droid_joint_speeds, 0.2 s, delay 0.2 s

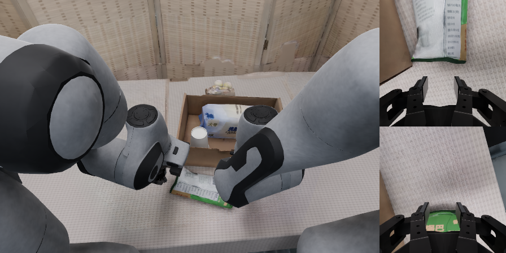R joints -2 -11 35 -173 18 163 81, 274 -118 74, 1 -2 -100, -93 36 -1, 40. L joints -1 0 -19 -167 5 178 43, 355 115 73, 17 -6 -98, -91 37 -18, 40. Camera -112 44 825, 65 -2 -76, -7 -100 -3

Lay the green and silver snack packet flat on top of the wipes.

[-0.15, 0.18, -0.11, 0.03, -0.83, 0.10, 0.57, 0.53, -0.22, 0.14, 0.20, 0.03, -0.04, 0.11, 0.01, 0.53]
